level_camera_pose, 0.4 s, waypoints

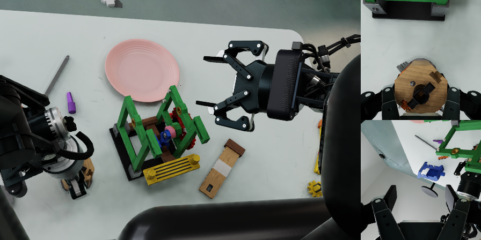R 188 531 370, -66 63 40, -4 51 -86, 72. L 1 819 287, 24 96 11, 44 0 -90, 62. Camera 857, 23 85 47, 96 -27 0
R547633343434563540496551414072 L500705322524596511544500410062

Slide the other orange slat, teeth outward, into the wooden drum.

L500705322526596504515500401045
